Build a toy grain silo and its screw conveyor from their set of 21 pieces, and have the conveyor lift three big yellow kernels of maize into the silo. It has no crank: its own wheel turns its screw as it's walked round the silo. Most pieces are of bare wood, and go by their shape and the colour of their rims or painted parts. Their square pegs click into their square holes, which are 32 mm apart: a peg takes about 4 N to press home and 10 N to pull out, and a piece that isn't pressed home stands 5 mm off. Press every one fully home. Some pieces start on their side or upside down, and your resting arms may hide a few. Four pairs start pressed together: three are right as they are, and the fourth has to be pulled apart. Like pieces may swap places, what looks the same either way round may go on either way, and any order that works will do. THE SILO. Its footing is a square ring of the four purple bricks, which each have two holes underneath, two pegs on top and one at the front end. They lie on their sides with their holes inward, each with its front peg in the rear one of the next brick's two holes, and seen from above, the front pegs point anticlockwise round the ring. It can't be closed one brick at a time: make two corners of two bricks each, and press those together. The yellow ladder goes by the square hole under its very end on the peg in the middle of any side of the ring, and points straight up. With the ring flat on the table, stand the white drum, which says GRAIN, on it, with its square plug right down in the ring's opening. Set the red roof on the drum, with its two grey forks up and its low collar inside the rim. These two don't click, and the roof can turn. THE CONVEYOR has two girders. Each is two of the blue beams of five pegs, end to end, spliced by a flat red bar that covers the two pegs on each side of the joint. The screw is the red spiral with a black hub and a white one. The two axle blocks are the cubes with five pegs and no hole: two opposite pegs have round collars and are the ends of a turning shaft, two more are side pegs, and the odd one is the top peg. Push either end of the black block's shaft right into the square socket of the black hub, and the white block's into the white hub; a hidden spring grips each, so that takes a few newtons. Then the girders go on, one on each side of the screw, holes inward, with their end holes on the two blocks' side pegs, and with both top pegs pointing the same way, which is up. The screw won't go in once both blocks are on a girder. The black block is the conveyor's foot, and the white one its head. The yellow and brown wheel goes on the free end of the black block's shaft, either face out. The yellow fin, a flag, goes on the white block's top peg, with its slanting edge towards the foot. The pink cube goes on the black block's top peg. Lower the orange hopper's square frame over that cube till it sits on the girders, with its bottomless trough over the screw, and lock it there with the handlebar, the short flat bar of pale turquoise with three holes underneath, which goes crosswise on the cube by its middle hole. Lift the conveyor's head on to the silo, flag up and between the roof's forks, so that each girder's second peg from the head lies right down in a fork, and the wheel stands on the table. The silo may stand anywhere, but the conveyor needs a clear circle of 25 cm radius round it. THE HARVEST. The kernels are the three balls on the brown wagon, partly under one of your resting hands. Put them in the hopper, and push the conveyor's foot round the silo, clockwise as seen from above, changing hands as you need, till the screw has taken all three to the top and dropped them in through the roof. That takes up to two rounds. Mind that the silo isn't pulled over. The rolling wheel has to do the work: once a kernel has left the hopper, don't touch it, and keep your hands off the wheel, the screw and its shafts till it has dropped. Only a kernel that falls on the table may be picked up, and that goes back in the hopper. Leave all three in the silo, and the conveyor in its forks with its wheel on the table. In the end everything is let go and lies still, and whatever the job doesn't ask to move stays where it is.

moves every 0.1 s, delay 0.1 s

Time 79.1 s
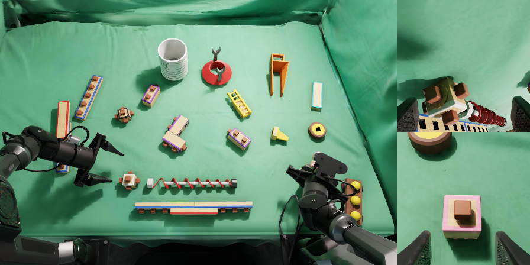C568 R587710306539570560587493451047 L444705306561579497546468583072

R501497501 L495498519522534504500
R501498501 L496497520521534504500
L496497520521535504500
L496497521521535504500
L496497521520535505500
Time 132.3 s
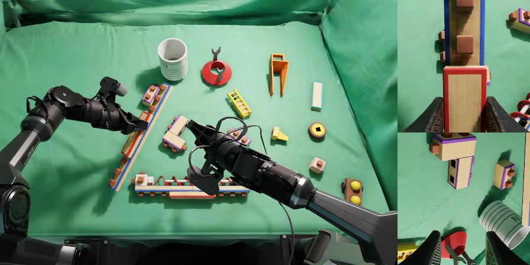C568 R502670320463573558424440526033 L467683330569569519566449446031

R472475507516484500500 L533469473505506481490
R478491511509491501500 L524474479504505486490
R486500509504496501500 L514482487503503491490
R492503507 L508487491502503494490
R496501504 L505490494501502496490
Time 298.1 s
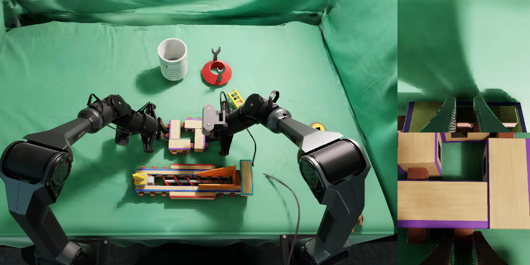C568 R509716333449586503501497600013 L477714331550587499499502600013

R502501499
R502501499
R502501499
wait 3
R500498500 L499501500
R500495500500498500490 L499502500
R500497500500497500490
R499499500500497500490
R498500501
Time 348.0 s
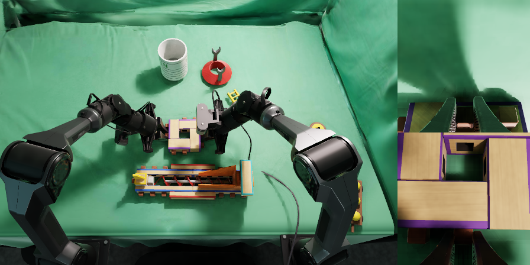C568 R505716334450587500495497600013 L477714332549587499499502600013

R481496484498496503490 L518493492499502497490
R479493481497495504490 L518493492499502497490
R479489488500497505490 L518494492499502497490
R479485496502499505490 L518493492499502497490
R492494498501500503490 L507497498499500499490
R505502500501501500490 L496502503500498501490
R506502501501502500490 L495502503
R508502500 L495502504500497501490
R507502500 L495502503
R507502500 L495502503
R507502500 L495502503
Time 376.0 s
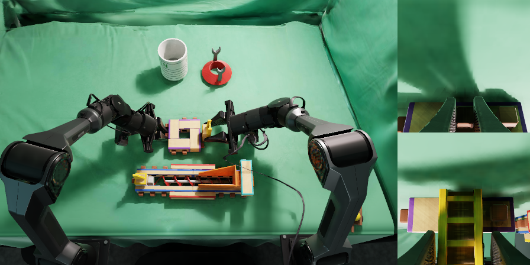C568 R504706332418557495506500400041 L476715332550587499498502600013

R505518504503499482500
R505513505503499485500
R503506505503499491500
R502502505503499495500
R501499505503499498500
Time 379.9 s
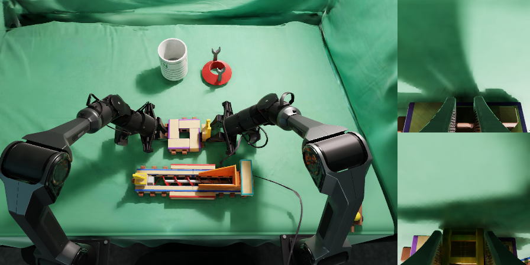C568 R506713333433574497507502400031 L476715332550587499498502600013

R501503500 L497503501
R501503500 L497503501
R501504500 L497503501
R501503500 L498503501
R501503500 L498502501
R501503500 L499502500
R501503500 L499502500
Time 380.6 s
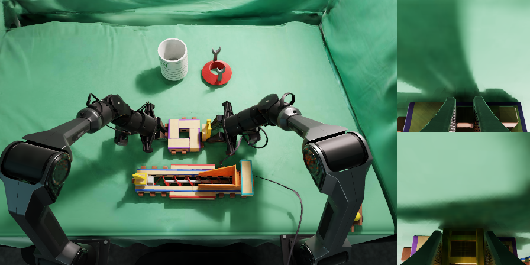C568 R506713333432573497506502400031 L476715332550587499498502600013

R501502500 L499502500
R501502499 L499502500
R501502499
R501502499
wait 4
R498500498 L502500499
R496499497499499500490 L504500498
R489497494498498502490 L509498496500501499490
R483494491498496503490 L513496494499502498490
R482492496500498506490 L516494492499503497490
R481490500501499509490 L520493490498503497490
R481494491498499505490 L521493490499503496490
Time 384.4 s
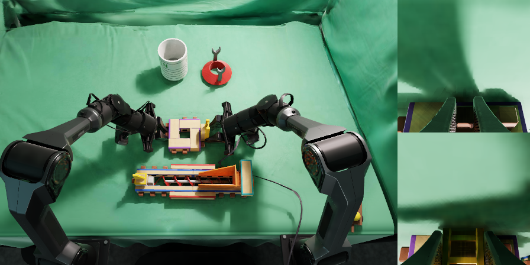C568 R505713333432573497505501400030 L477715332550586499499502600013

R503501501
R503501501501499499514 L499501499500499501518
R503501501501499499512 L499501499500499501518
R502501501501500500509 L499500499500500501513
R496498500 L501497503
R495498499 L501498503
R496499499 L501498503
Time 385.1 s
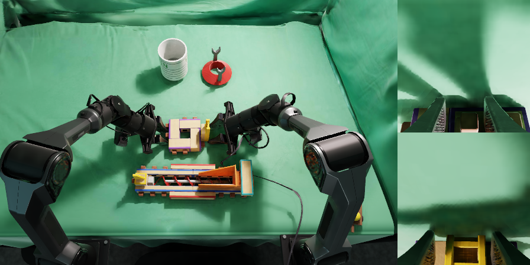C568 R507714334433574498505502400041 L476715331549587498500503600029

R506489499 L494485502
R516479498 L487473502
R520474498 L485468502
R518471497 L489465501
R509478497 L496472501501501497500
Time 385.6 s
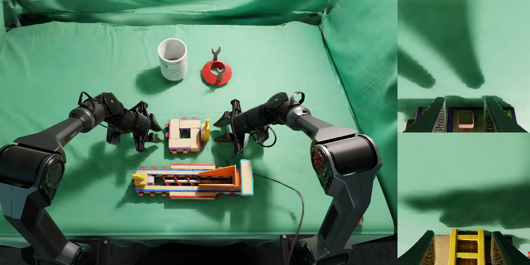C568 R512710334433575499504503400041 L470712331547588499498503600029

R502485497 L502479501501501497500
R498490497 L504484501501501497500
R497490498 L505486501501501497500
R497490498 L505486501501501497500
R497492499 L505486501502501497500
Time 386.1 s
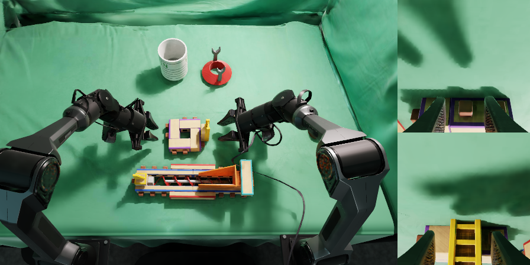C568 R514707333433574498505502400041 L469709331547588498498503600029

R498495500 L504488501501501497500
R499497501 L503493501
R499498502 L503496500
R499498502 L502498500
R499498501
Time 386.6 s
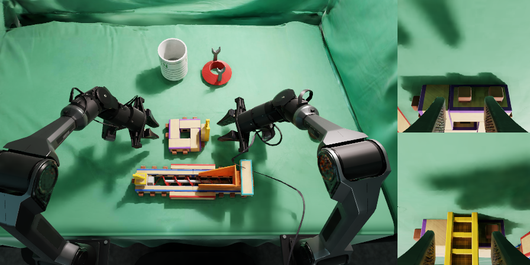C568 R514706333432573498505502400041 L470706332549587499498503600029

R500499501
hold
hold
hold
hold
L498500510508503502540
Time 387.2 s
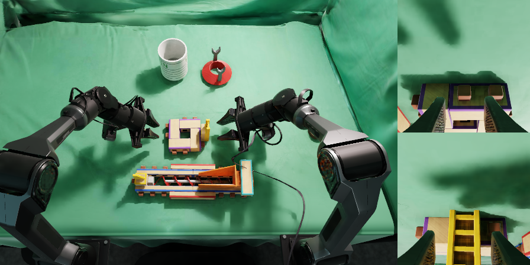C568 R514705333432573498505502400041 L470706332549587499498502600029

L496500519515506504540
L493499532526510508540
L491499542533514511535
L491497547537517514522
L492495547538518516508
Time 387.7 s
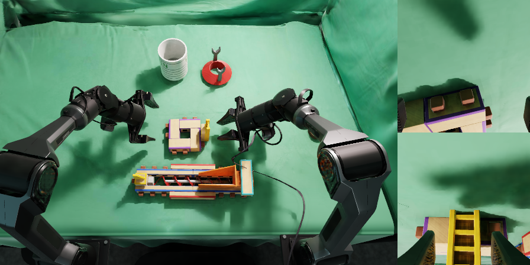C568 R514705333432573498505502400041 L467705341543589515511478597095

L493493546538519517500
L494492544537520518500
L495490542536520519500
L496489540535520521500
L499489537535520522500
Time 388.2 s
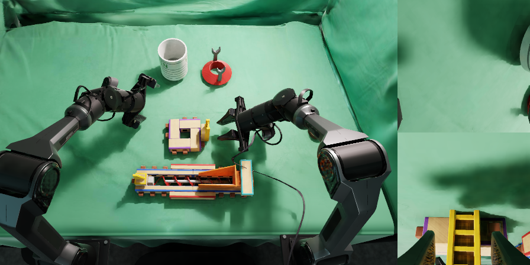C568 R514705333432573498505502400041 L463701361530581551547442566099

L501488535534520523500
L504488531534520523500
L506489527533521524500
L509490523532521525500
L512492520531521525500
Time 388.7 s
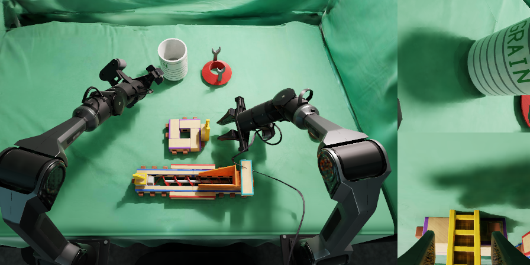C568 R514705333432573498505502400041 L463694373524564573577442526099

L515493516531520526500
L517493513531520526500
L520494509531520526500
L522495506531520525500
L525498506527518522500
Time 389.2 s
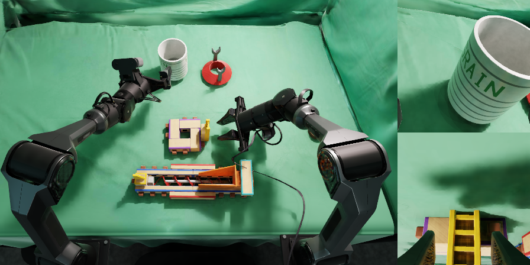C568 R514705333432573498505502400041 L468690380527541587595472484099

L527502507524516520500
L523504511516510513500
L520503517510506506500
L514499513506503501500
L509497506504502500500
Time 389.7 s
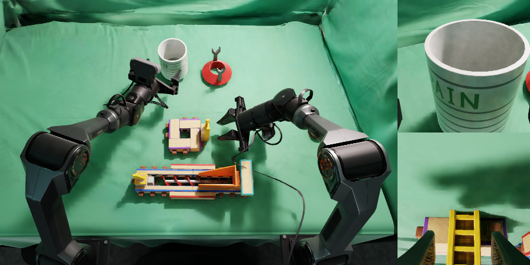C568 R514705333432573498505502400041 L476691386533528590594499465099

L507498501503502500500
L506498500502502500500
L506498500502502499500
L506499500
L505499500
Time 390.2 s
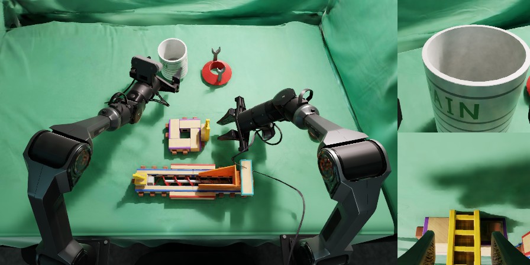C568 R514705333432573498505502400041 L476691386534527590593500465099

L504498500
L502498500
L501498500
hold
hold
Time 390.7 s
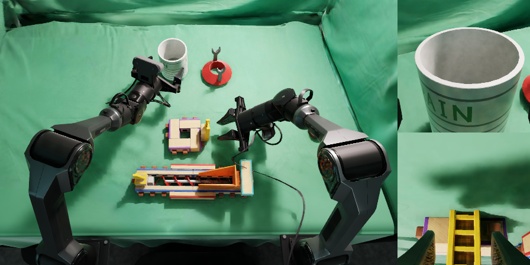C568 R514705333432573498505502400041 L477691386535526590593500464099

hold
L507503511501502501500
L515506522501504501500
L516508526500503501500
L513511523
L506510513
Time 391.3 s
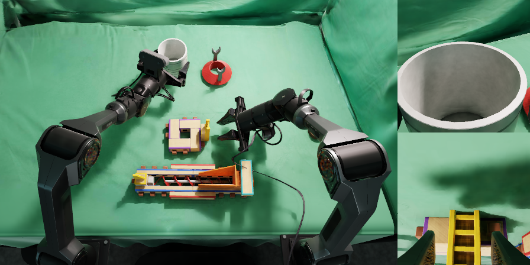C568 R514705333432573498505502400041 L482691393539523589592501460099

L502508505
L500506500
L500504499
L499503499
hold
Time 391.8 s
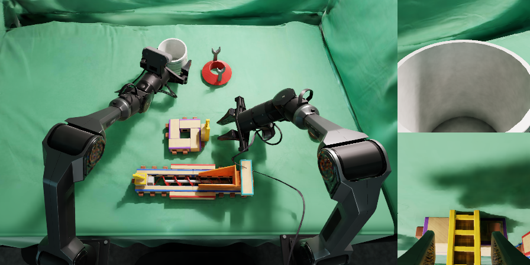C568 R514705333432573498505502400041 L483693396538525589592501460099

hold
hold
hold
R500500500500500499540 L500500500500500500460
R500500500500500499540 L500500500500500500460
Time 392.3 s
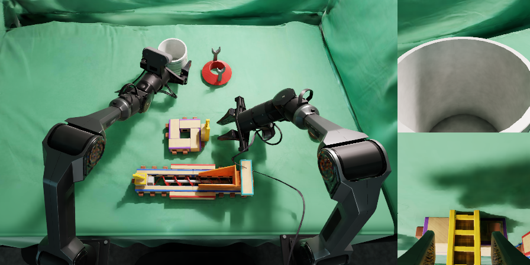C568 R514706333432573498505502400049 L483694395538526589592501460094

R500500500500500500533 L500500500500500500460
R499500500500500500514 L500500500500500500460
R499500500500500500505 L500500500500500500460
hold
hold
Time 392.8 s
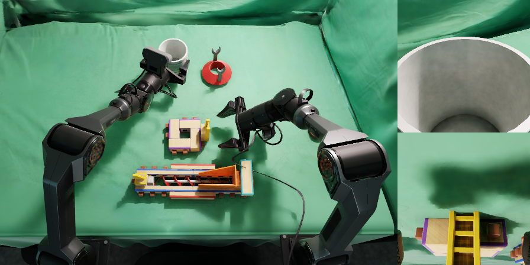C568 R514706333433574498505502400090 L483694395538526589592501460088

hold
R498486502504499502500 L500484499
R497473504508499504500 L500469499
R495454503515498507500 L508461476500504500490
R494440503519497510500 L517453455503508499490
R495438495520496512500 L523453437505512498490
R496443487519496513500 L525457428506513497490
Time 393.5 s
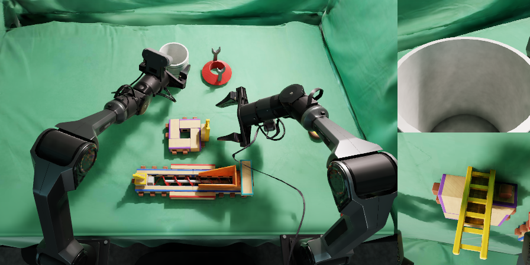C568 R512691335427568508507519402090 L485689386541533585590500456088

R498461478514496512500 L519463424507513496490
R499476474509497511500 L514467423507513495490
R500491477504498508500 L509471424507512495490
R500499482501499506500 L505474425507512495490
R501501490500500504500 L503484438507511495490
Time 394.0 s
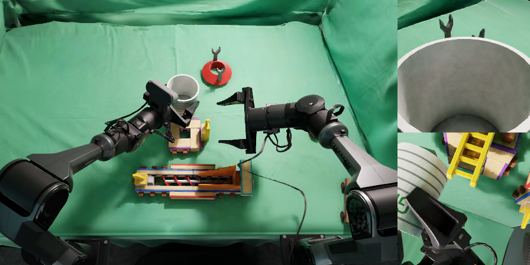C568 R511677327417555513508534406090 L492683352556534576580500441088

R501500495 L501493451506509495490
R501499498 L501499474506505495490
R501498498 L503502489506503495490
R501499498 L503494500507501494490
R501499498 L503491502506500495490
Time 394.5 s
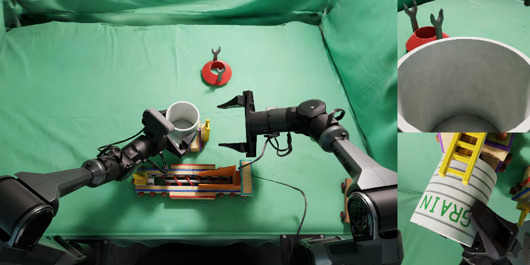C568 R512678326416553513507534406090 L493686336564531571574500433088

L501492502504500497490
L501492502504500497490
L501492502504500497490
L501492502504500498490
L500493502503500498490
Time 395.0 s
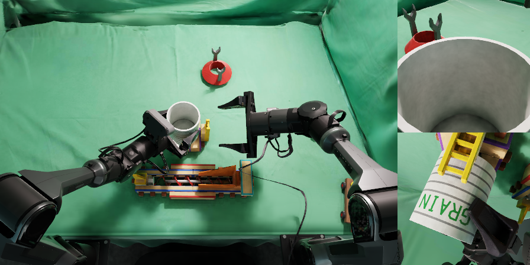C568 R512677325416552513506534406090 L494686336564530571574500433088

L500493502502499498490
L500494502
L500496501
L500497500
L501498500
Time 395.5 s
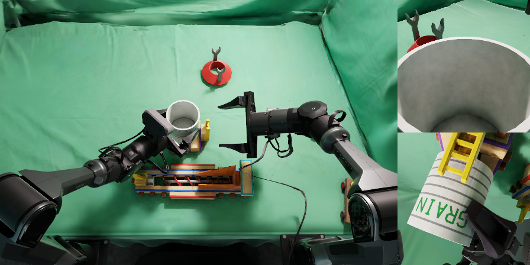C568 R512677325416552513506534406090 L493685336564528572575500434088

L501498500
L501498500
L501498500
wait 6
L500500499501501498490
L499501499502501496490
L499504499502500497490
L498510499
L498515499
L498517499
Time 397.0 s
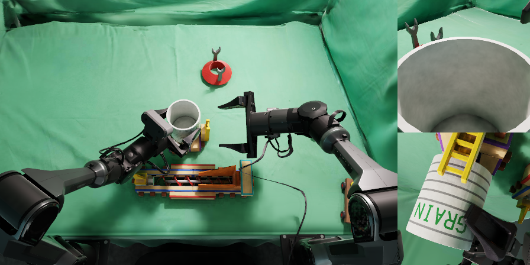C568 R512677325416552513506534406090 L494684336565523572574500433088

L498519500
L498520500
L498518500
L497517499498500502490
L496516498497500503490
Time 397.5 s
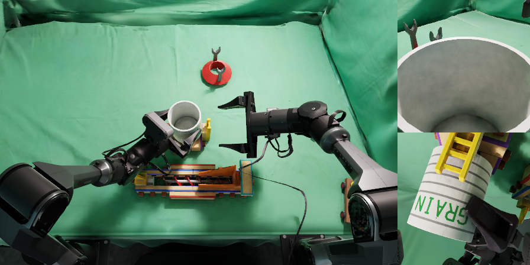C568 R512677325416552513506534406090 L495686337566519573574500433088

L495516498496500503490
L495516498496500503490
L495516498496500503490
L496516498496500503490
L496516498496500503490
L495516498496500503490
L496515497496500503490
L497515497496500503490
L497514497496500503490
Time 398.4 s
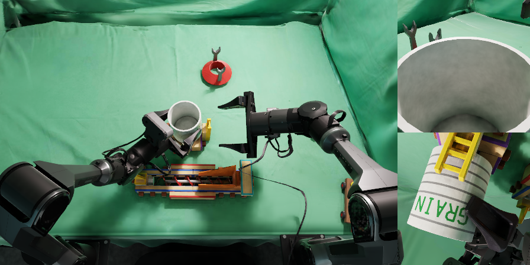C568 R512677325416552513506534406090 L495686337566518573574500433088

L497513497496500503490
L498513498497500503490
L498512498497500503490
L498511498497500503490
L498511498497500503490
